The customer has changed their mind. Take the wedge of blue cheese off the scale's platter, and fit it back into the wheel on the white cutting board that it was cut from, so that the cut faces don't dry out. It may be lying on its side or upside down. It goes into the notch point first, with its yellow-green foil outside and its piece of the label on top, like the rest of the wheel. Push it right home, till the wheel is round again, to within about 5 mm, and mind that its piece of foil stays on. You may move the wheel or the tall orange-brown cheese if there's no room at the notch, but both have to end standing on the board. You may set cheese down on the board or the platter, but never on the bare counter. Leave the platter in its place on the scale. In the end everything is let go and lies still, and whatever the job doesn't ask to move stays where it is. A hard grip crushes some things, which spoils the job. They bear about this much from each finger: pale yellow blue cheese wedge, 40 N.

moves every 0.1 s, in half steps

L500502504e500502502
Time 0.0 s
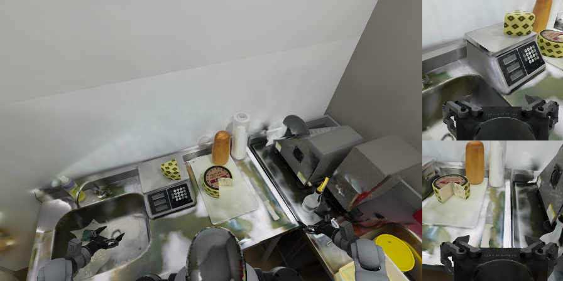C546 R609756363465558574590499544102e616721220 L382759348527557578595500468102e394725208

L505504514504500500500e498508504
L510510528506498498500e496518508
L516514541510498497500e493526514
L525514555514498497500e489534521
L532514564516498495500e487540527
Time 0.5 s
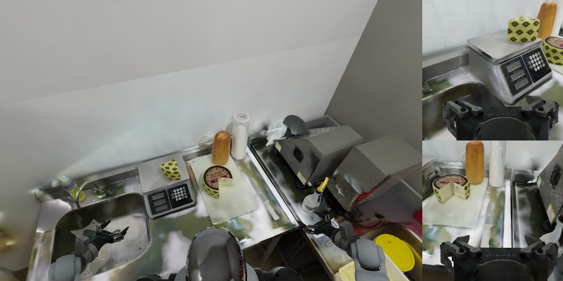C546 R609756363465558574590499544102e616721220 L384762358525550583596501471102e392731212

L540512576516498493500e484546535
L547510584518498493500e482548541
L557504589522496493500e482550545
L563498593522496491500e483550549
L573490592519496489500e479550557
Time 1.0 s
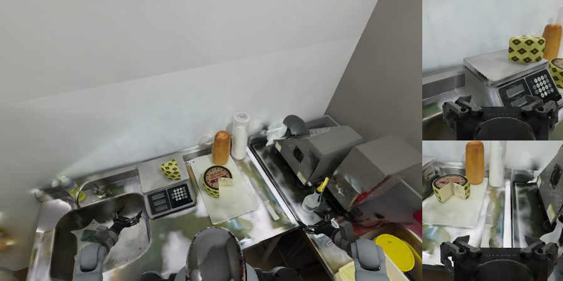C546 R609756363465558574590499544102e616721220 L396763382523533592597500476102e388743223

L575484592519494489500e479548561
L583480588521494489500e480544565
L585474579519494489500e480540569
L586472571515492487500e480534571
L584470563515492487500e480528575
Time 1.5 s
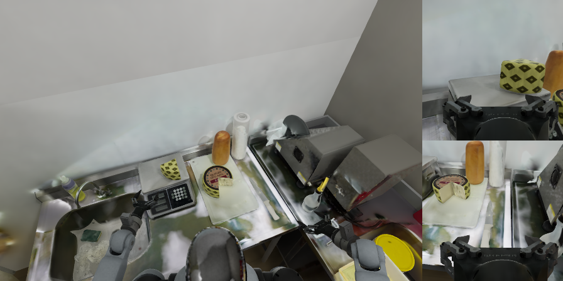C546 R609756363465558574590499544102e616721220 L415757403516514598599493484102e383753241

L583472554513494487500e480522573
L577476544509492489500e480516575
L570480532507490490500e482510573
L565484522503492490500e484506569
L557490515502492492500e484500565
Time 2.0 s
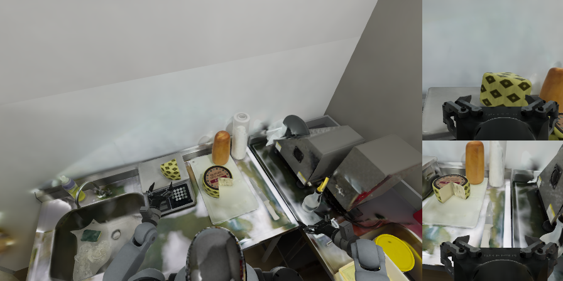C546 R609756363465558574590499544102e616721220 L431752413507507600599485494102e378756259

L547492509502490494500e483496563
L540502502500490494500e485492557
L534506498498492494500e487490551
L526510495496492496500e488490543
L518508493496492498500e490490537
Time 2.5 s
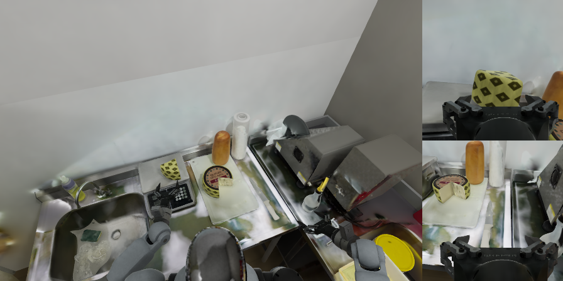C546 R609756363465558574590499544102e616721220 L437753414498508600598481503102e375755272

L514508491496494498500e492488531
L510506491498496498500e493490522
L506506494498496498500e495492516
L504504496e497496512
L504500498e498498504
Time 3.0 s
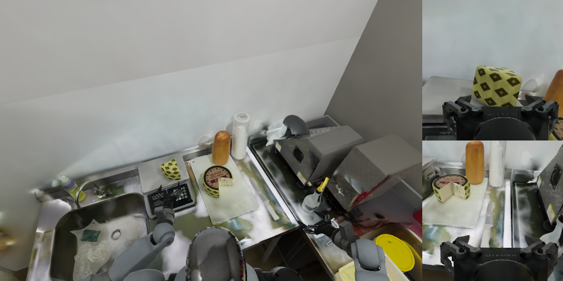C546 R609756363465558574590499544102e616721220 L439755412494510599598480508102e373753277

hold
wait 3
L500500500502496502500
L500500500504492506500
L504506502507486510500
L502506504509478514500
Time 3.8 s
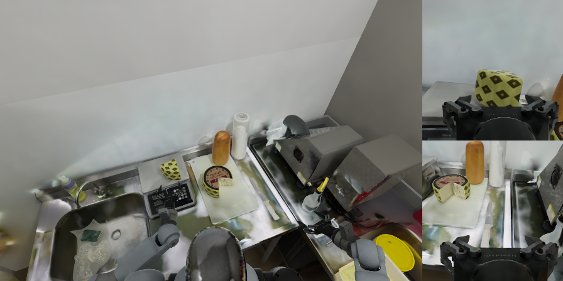C546 R609756363465558574590499544102e616721220 L439754412487506599598484514102e377758279

L506514504511476513500
L508514506511474515500
L509520510511474515500
L509516514511474515500
L505522516511474515500e591560517
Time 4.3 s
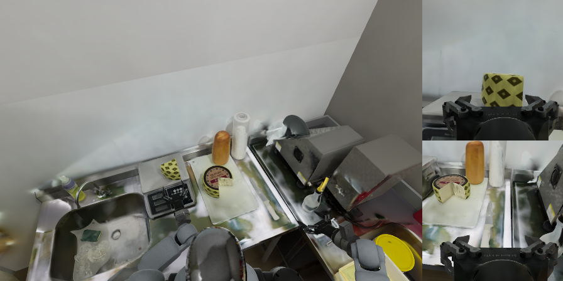C546 R609756363465558574590499544102e616721220 L441756415463490592593494537102e396775288

L507518520511474515500e599558511
L499526524507478514500
L496516528507482512500
L497512526505486510500e562526507
L499510526502492504500e558524495
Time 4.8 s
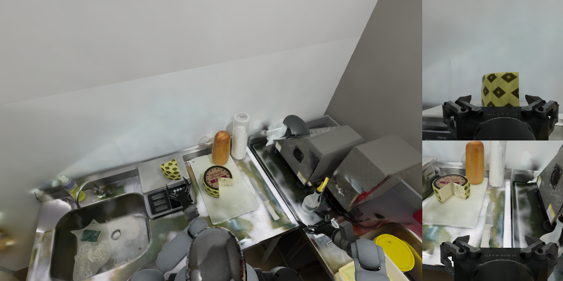C546 R609756363465558574590499544102e616721220 L441759421452480585587500549102e413784291

L489512525500494502500
L487502527
L491500527
L489498525e524508505
L487498525e526508505
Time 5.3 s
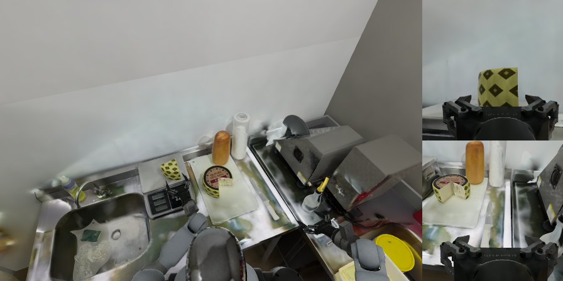C546 R609756363465558574590499544102e616721220 L439760428450479584586501551102e419785293

L485500523
L485498525
L491496519
L491496519
L489496523
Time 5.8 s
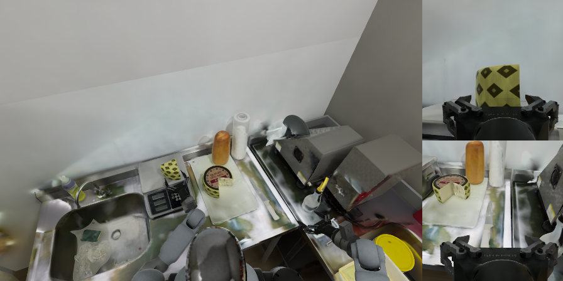C546 R609756363465558574590499544102e616721220 L436760434450480584586501551102e420785296

L483492525
L485494521
L487494519
L489494517
L493496510502498502460
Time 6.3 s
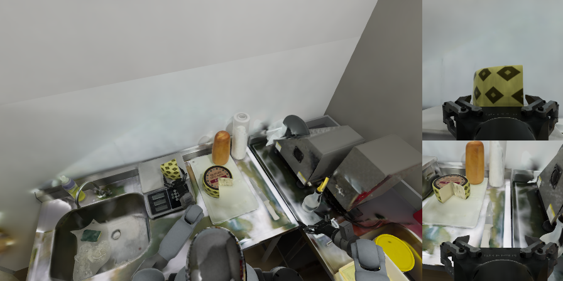C546 R609756363465558574590499544102e616721220 L434759439450479584586501551097e419784299

L496496502502498502460
L500498500500498500460
L500498500500498500460
L500498500500498500460
L500498500500498500460
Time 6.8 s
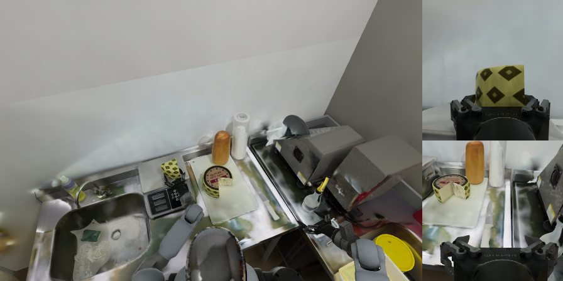C546 R609756363465558574590499544102e616721220 L433759439449479584585501552086e420784300

L504486500
L506476500
L512468501500506502490e484492509
L516460501500510502490e474488507
L516454501500510504490
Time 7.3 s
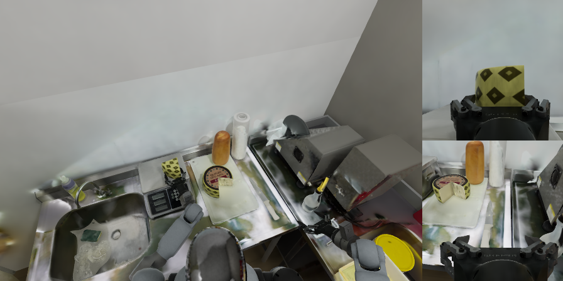C546 R609756363465558574590499544102e616721220 L435757440453482586587504549086e416783300

L524456503496518506490
L526462503492528508490
L524464499494528508490
L518466497494522506490
L516470497496518504490
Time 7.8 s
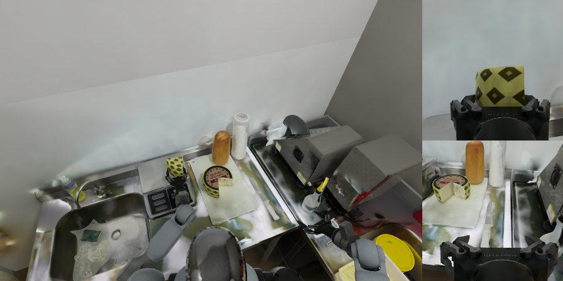C546 R609756363465558574590499544102e616721220 L442754441474488596595514528086e404778298

L512468497498516504490
L512472499496516506490
L512472499498514504490
L510470501500512504490
L508470502498512504490
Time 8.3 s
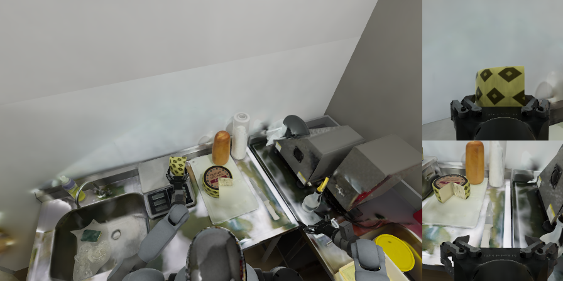C546 R609756363465558574590499544102e616721220 L446753441488494599597520513085e396773297

L506472500498512504490
L506468500500510502490
L506470502500510502490
L506470502502510502490
L502472500502506502490
